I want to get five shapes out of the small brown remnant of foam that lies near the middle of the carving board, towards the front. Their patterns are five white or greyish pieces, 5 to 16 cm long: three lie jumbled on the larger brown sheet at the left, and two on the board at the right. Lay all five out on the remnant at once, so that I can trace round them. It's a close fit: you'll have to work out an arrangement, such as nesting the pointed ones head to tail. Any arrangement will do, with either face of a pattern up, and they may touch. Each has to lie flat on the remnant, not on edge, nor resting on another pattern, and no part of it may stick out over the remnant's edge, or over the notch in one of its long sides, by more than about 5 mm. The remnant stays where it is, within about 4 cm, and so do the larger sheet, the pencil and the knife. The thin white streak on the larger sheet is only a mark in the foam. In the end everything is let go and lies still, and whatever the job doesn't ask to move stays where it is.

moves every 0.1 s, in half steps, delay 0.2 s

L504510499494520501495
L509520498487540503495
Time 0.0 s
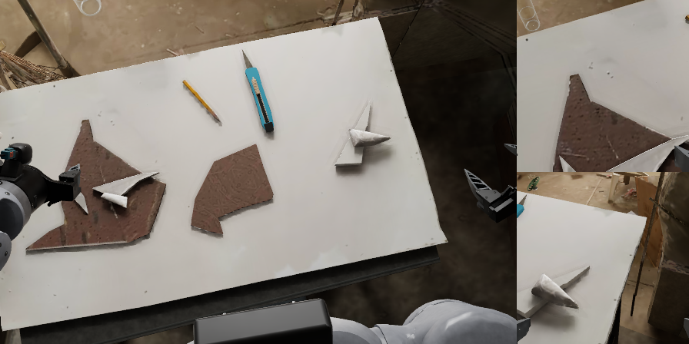C578 R596728300459559570586499551079e611659185 L421730300508583555599500487079e389643200

L507532497482560508489
L513538497479576510491
L510542500479578514487
L514542501480580516491
L518542502484584519487
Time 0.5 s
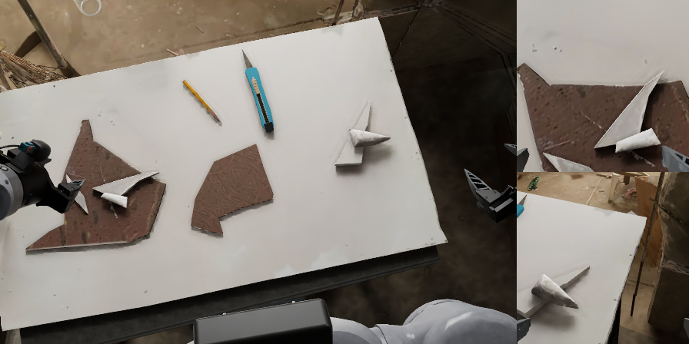C578 R596728300459559570586499551079e611659185 L424739297525592530576501435063e388653208

L518542504485588521491e511574580
L520544502489588524487
L521540505495584523491
L520538500499582524487
L521538498503580525491
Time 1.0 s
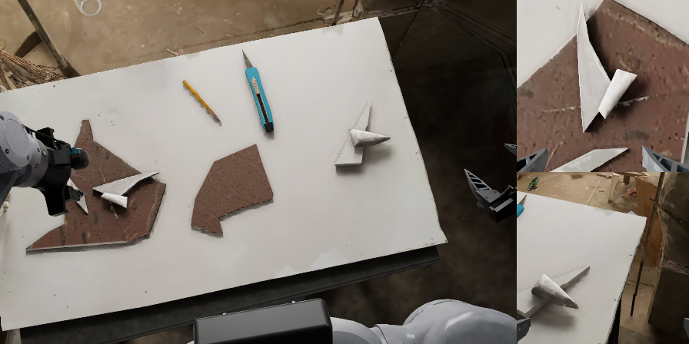C578 R596728300459559570586499551079e611659185 L427750296515599501508500400043e390669224

L519532498504564519491
L517524496503546513495
L509512498501524506500e501492513
L507502497500508500500e498488508
L499498504
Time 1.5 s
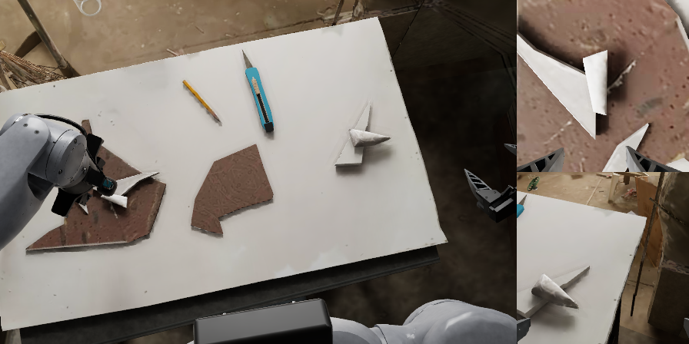C578 R596728300459559570586499551079e611659185 L430757295500600499459499409030e392673231

hold
hold
hold
L501510494519502498500
L501522488538504496500
L496540462554504496500
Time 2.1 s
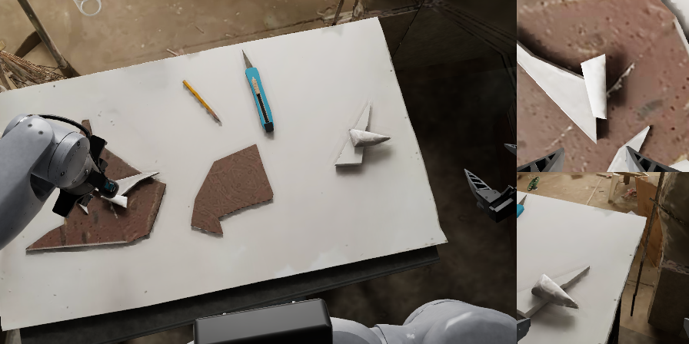C578 R596728300459559570586499551079e611659185 L430757298501600507458507409030e391670228

L495550456567506492500
L497556450557506490500
L497558458549504490500
L498560481523502497500
L498560502
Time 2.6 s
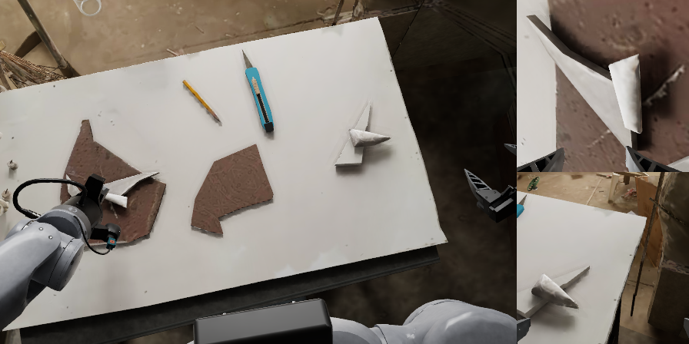C578 R596728300459559570586499551079e611659185 L431766294510580559458557430030e388664213

L505536522
L505524515
L503512507500500500477
L500504502500500500477
L500502500500500500488
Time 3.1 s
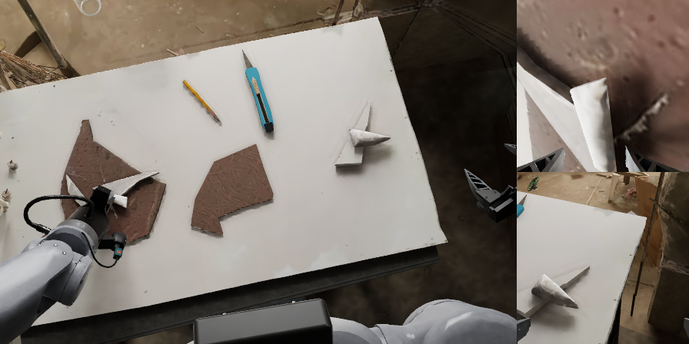C578 R596728300459559570586499551079e611659185 L431776295509580559457557430020e389669214

hold
L500480500
L500458500
L499448504
L499450504
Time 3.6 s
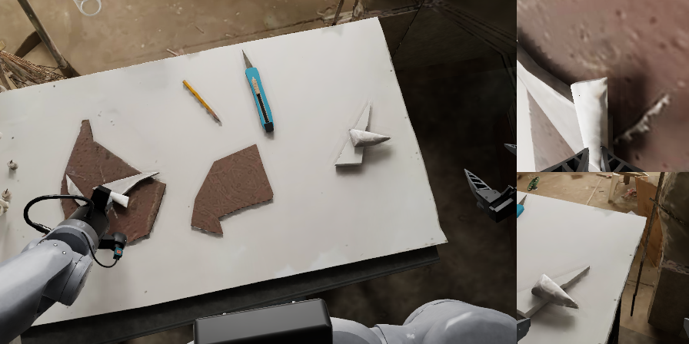C578 R596728300459559570586499551079e611659185 L431772295509580559457557430006e389667214

L498470502
L498488502
hold
hold
hold
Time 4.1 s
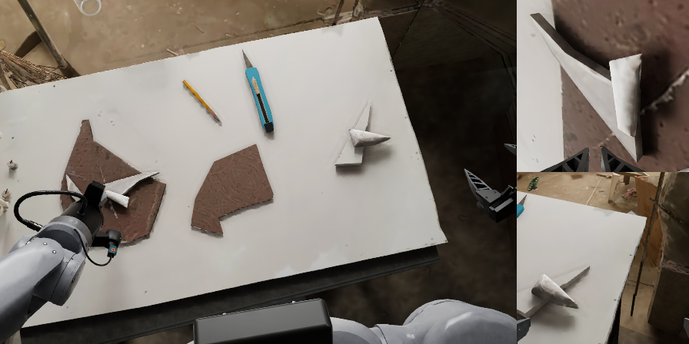C578 R596728300459559570586499551079e611659185 L430766295509580559457557430006e388664213

L506500499483502504507
L511500498465502511507
L522490511450504514515
L528490510437506517512
L524486522452506514513
L522488523467504509507
L510498510482500506500
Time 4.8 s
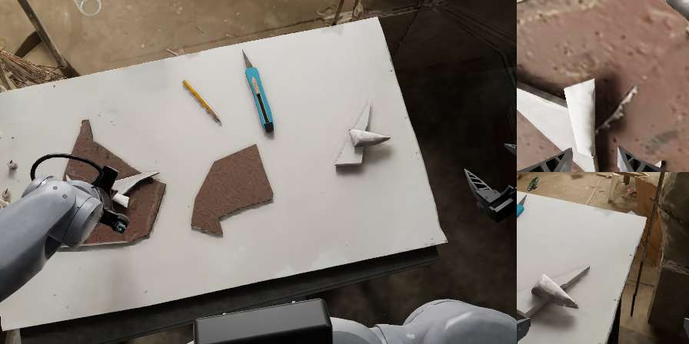C578 R596728300459559570586499551079e611659185 L434766293498599516450513414026e390671224

L508498512
hold
hold
hold
L500520502494498499500
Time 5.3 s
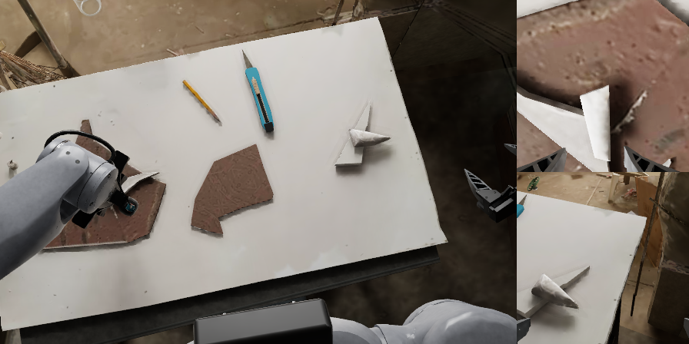C578 R596728300459559570586499551079e611659185 L435766294496600508449505414029e393676233

L500540502488496497500
L502548500492496498500
L502546498
L500536498
L498526498
L500514498498502500480
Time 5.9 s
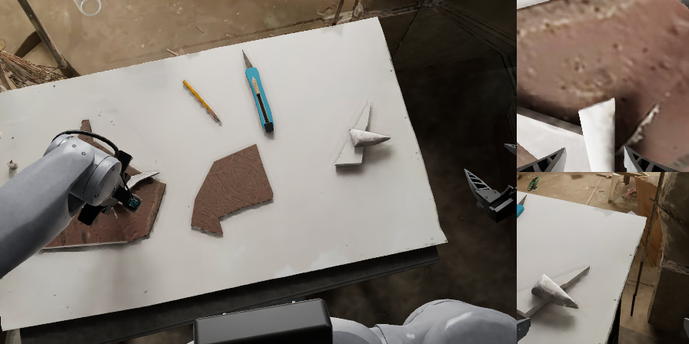C578 R596728300459559570586499551079e611659185 L435775295497600504452502412029e396679235

L500506498498502500480
L500502498500500500489
hold
L500480498
L500458498
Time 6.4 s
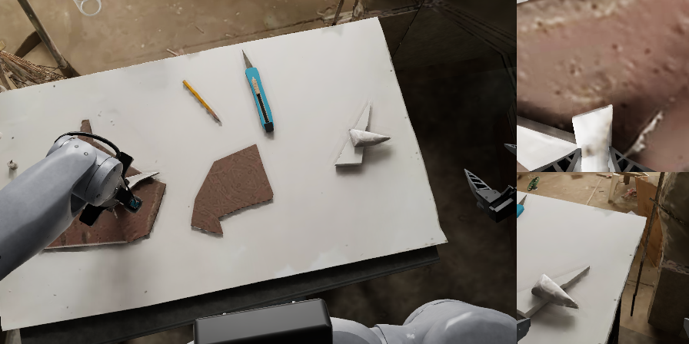C578 R596728300459559570586499551079e611659185 L435776295497600503451501413013e396679236

L501450504500500498506
L499452504
L500472502
L500490502
hold
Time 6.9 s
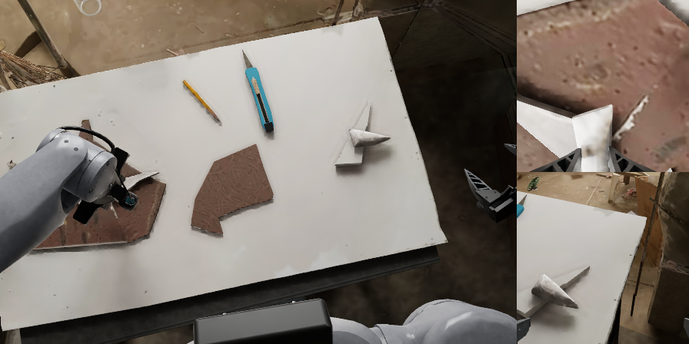C578 R596728300459559570586499551079e611659185 L435767295497600503451501413013e394677234

hold
L511478494500496500500
L524456491500492500500
L565458484500488498500
L598470474498484498500
L622486466499486496500
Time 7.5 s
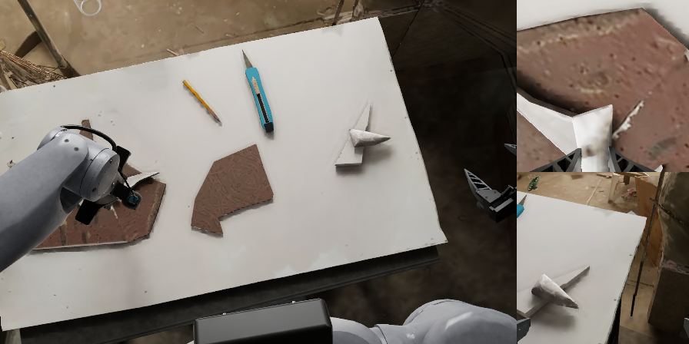C578 R596728300459559570586499551079e611659185 L440761293497600502458500409013e395676237

L624496466499488496500e533516563
L623502462497488495500e540514570
L616502468500488498500
L592504473500492498500
L569508476
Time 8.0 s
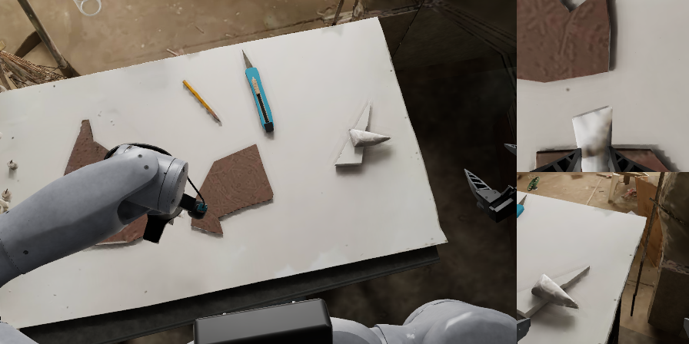C578 R596728300459559570586499551079e611659185 L469759284499600501473500404013e402681248

L534506487e517500524
L511504494e505492513
L499500504
hold
hold
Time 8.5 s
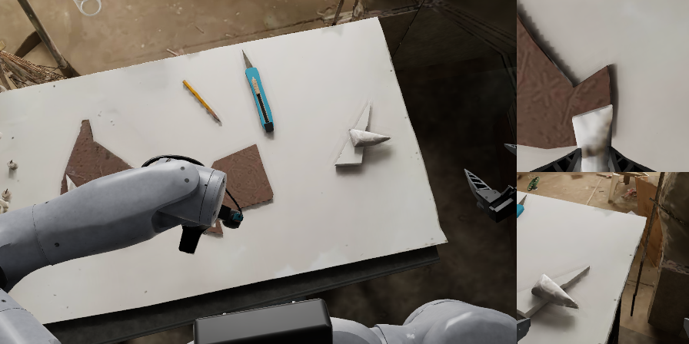C578 R596728300459559570586499551079e611659185 L478760281500600500473500404013e408684254

hold
L502522500500498500500
L500544502
L498560498
L500564498498498500500
L501558496
L501552494
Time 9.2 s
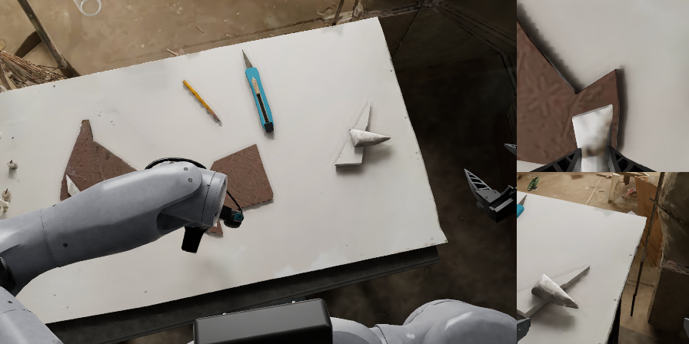C578 R596728300459559570586499551079e611659185 L478770282500600501475501403013e409687253

L501538496
L499528496
L500514498
L500506498
L500502500500500500514
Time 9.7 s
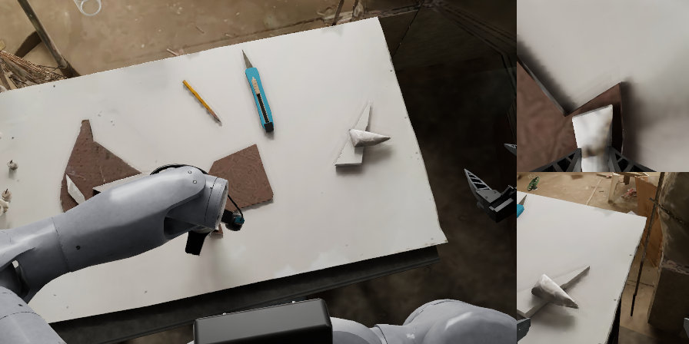C578 R596728300459559570586499551079e611659185 L478779282500600500475500403013e411692251

L500502500500500500508
hold
hold
hold
hold
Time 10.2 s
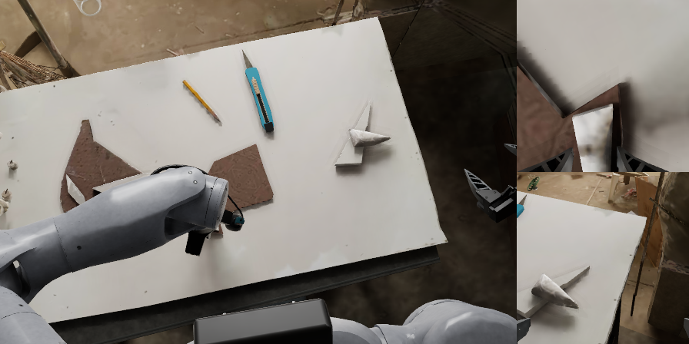C578 R596728300459559570586499551079e611659185 L478779282500600500475500403021e411691251

hold
L500476500
L500454500
L477432513502486500506
L454422521502472500506
L423446534502464500510
L399472541500462500507
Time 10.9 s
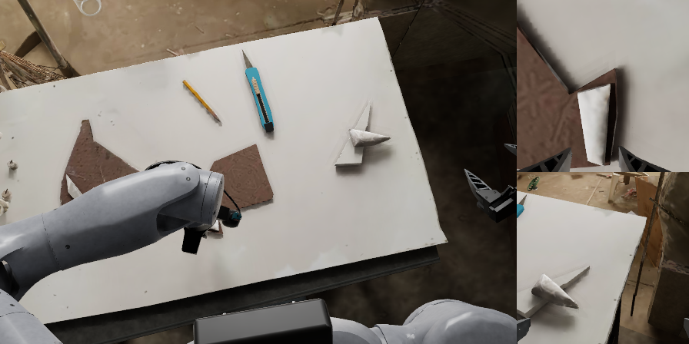C578 R596728300459559570586499551079e611659185 L474767283500600500485500401026e407687249

L384492544500462500510
L384498544500464500507
L389504539500466502509e472472467
L393506540500468502506e478474477
L415504531500476502505
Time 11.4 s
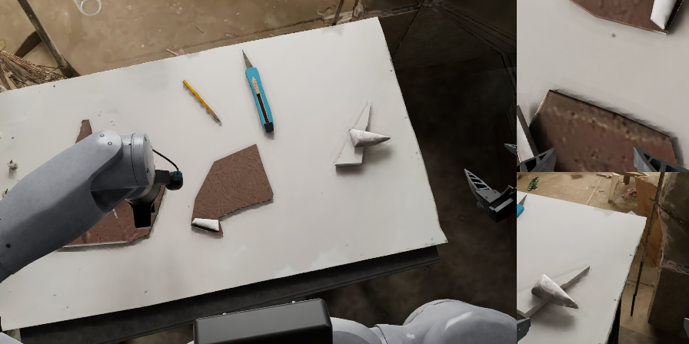C578 R596728300459559570586499551079e611659185 L448764294501600500516500401041e398680240

L438504523502482502500
L471502510500492500500
L487502501
L498500498
hold
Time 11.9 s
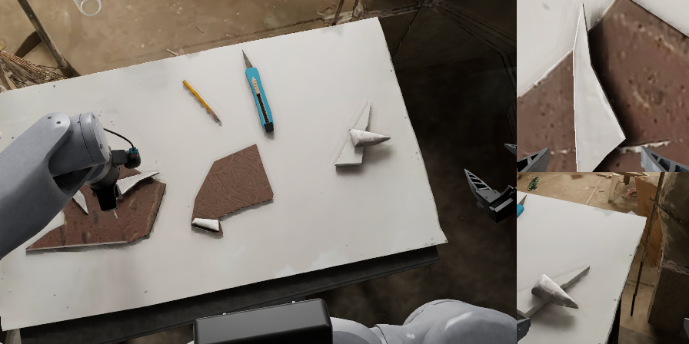C578 R596728300459559570586499551079e611659185 L435765299500600500528500404045e396678238

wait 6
L502522500
L502546500
L503558497
L503558497
L503544497
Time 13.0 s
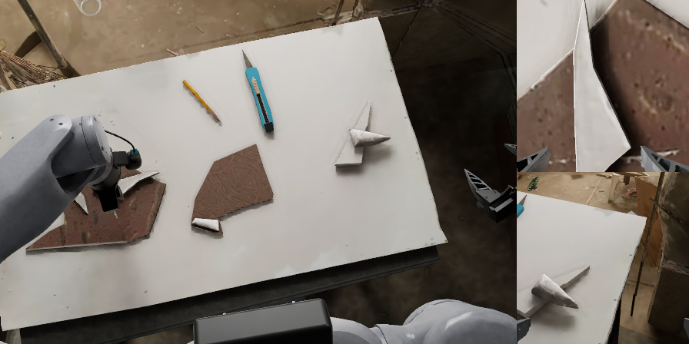C578 R596728300459559570586499551079e611659185 L435772299500600500528500404045e397680238

L503532497
L502516498500500500480
L502508498500500500480
L502504500500500500488
L502502500500500500493
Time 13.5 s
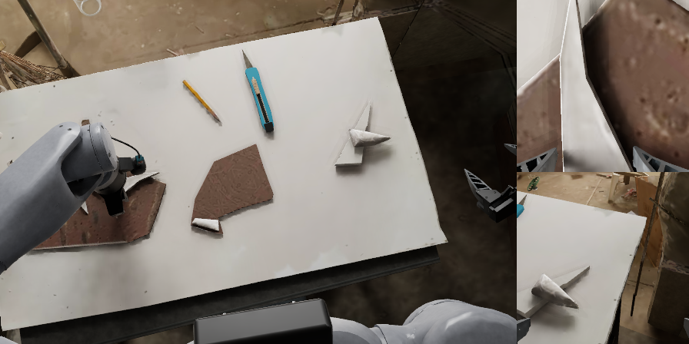C578 R596728300459559570586499551079e611659185 L435778299500600500529500404033e399683238

L500480500500500500493
L500460500500500500493
L499450504
L499452504
L499470504
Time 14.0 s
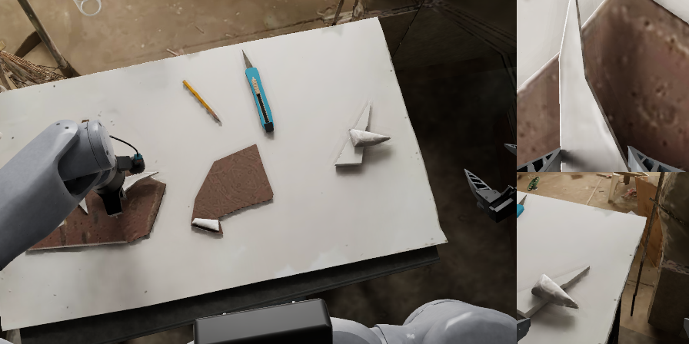C578 R596728300459559570586499551079e611659185 L436772298500600499529499404033e398681238

L499490504
hold
hold
L516482501500490500490
L535464500500478500490
L577470505499472485490
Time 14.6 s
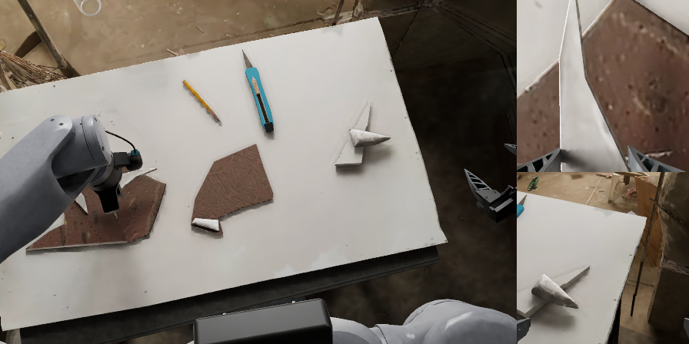C578 R596728300459559570586499551079e611659185 L436768298499600499532499405032e397680238

L565488504504478493490
L527500500503488503490e571638448
L506500499504492509490e565630447
L510504490502488502490e556606451
L503508484498486500490e535564463
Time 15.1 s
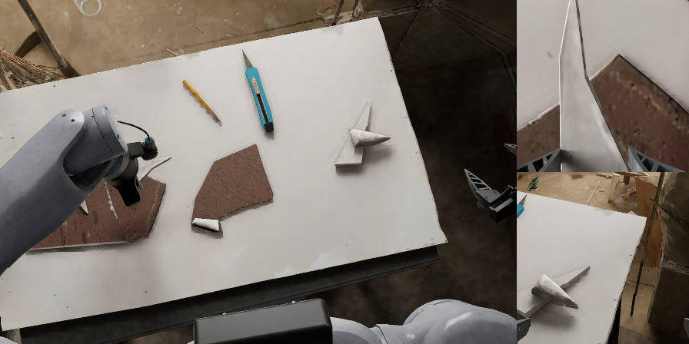C578 R596728300459559570586499551079e611659185 L446763301502600502541500409032e400687237

L508508490499494496490
L504502499
hold
hold
hold
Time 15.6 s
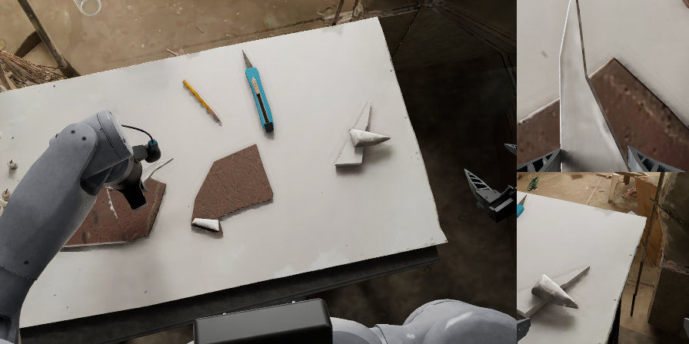C578 R596728300459559570586499551079e611659185 L446764299503600501546500411033e406698231

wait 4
L522502501504496493490
L522502501504496493490
L511502498
hold
hold
hold
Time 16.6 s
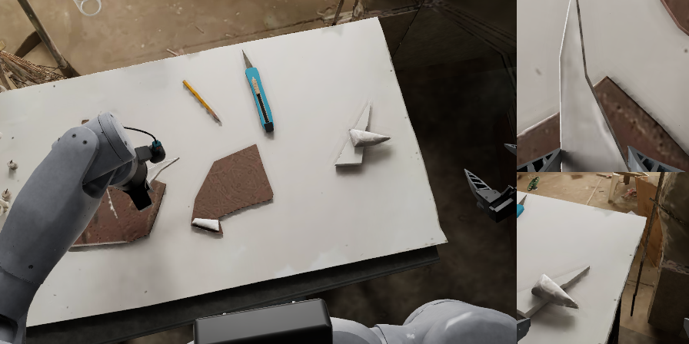C578 R596728300459559570586499551079e611659185 L449764299506600503548500412033e408701230

hold
hold
hold
hold
L520504500503494495490
L520504500503494495490
L516504493
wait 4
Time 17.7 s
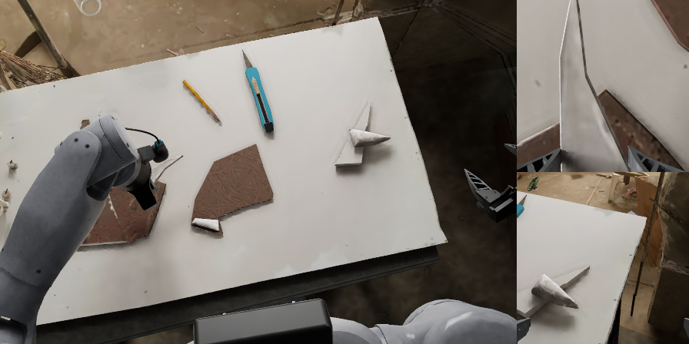C578 R596728300459559570586499551079e611659185 L451765299508600505550500413033e410704227

hold
L515494495503500484490
L528490494506502471490
L528490494507500469490
L528492494506500471490e495502466
L517496496504500482490e489492483
L497500497
hold
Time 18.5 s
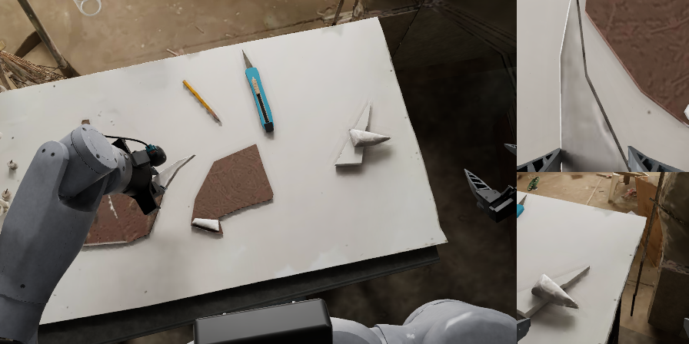C578 R596728300459559570586499551079e611659185 L458762298531594510548493413033e411705221

hold
hold
Le478478507
Le460456516
L492502500e454446523
L492502500e458444525
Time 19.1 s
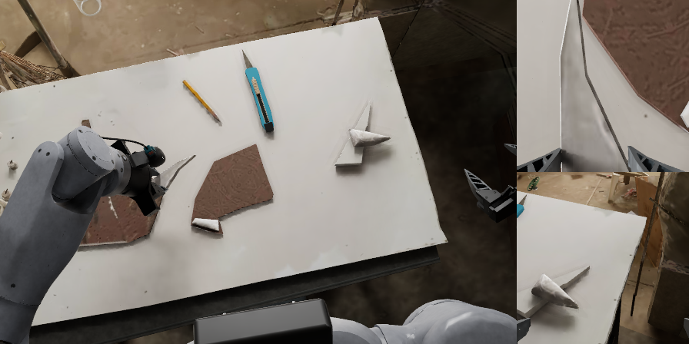C578 R596728300459559570586499551079e611659185 L459762298533594510548492413033e407701222

L490502500e461442526
L490500500e465440529
L492500500e469438530
L492500500e474438533
L491500502e478436534
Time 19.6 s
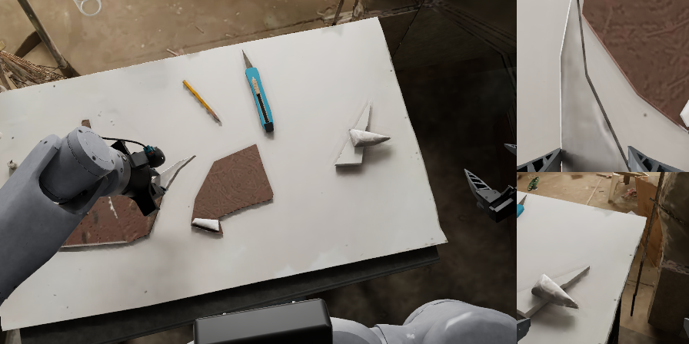C578 R596728300459559570586499551079e611659185 L459762298533594510549492413033e397686228

L491500502e482436537
L491498504e487436538
L491498504e491436539
L493498505e497436540
L493498503e501436541
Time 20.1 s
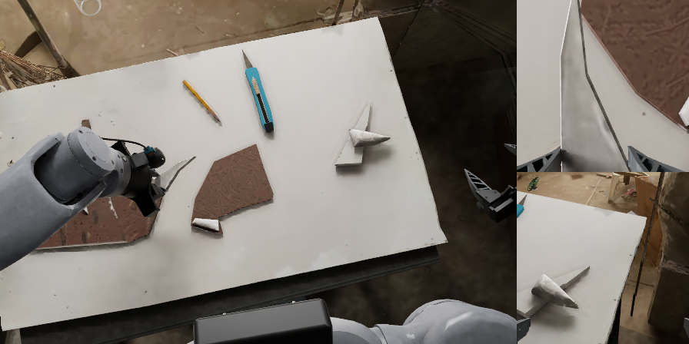C578 R596728300459559570586499551079e611659185 L459763297533594509549492413033e393670237

L495498503e507436543
L495498505e511438543
L493498505e515440542
L493498503e519440543
L493498503e525442542
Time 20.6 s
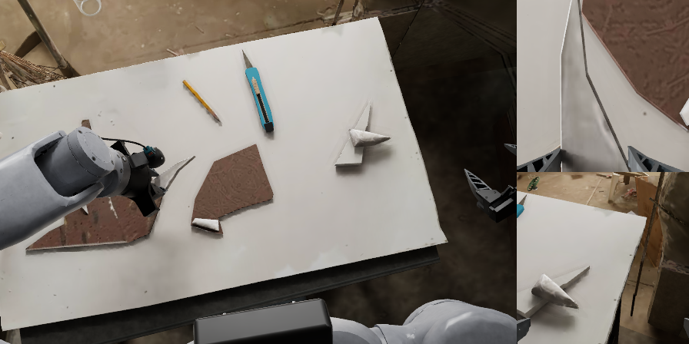C578 R596728300459559570586499551079e611659185 L459763297533594510549492413033e395655247

L495500503e529444543
L496500501e534446542
L494500501e538448543
L494500501
L494500501
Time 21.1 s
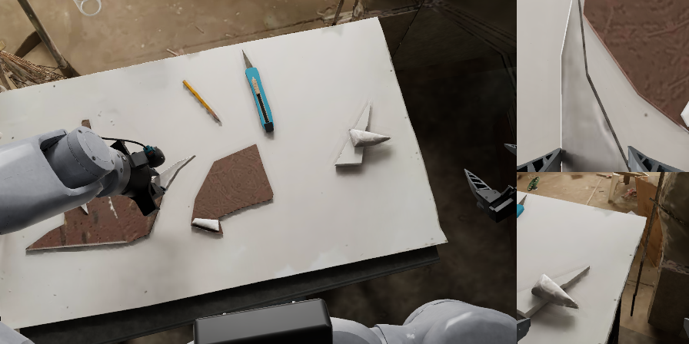C578 R596728300459559570586499551079e611659185 L459762298533594510549492413033e401643256

hold
hold
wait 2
L520500500500496502490
L539500500499490506490
L574502498493470513490
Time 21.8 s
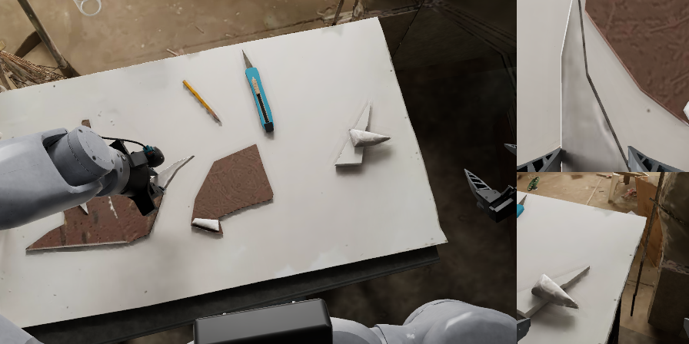C578 R596728300459559570586499551079e611659185 L459762298530595511550494414033e405641260

L597502497489450520490
L619504489485450519490
L621508490484450517490
L611524496482452515490
L600538500482454515490
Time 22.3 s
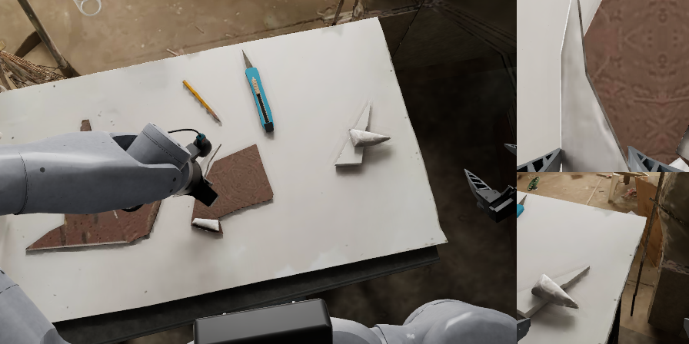C578 R596728300459559570586499551079e611659185 L480763298509599509583498444033e417648272

L567542501488466510490
L545538500493478505490
L516524501495488503490
L508508502
hold
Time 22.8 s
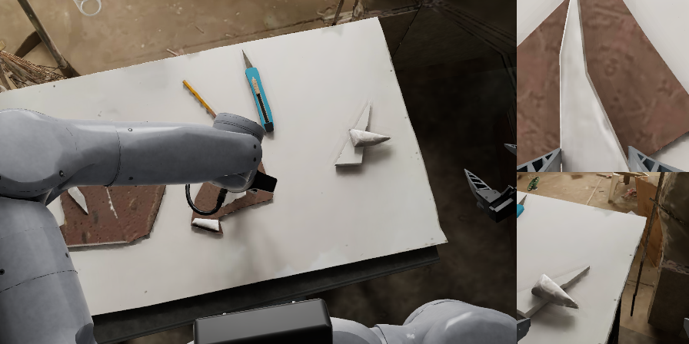C578 R596728300459559570586499551079e611659185 L495772298499600500595501469033e435658282

hold
hold
L503518497500498500490
L501536496498496498490
L499538496
L496530499
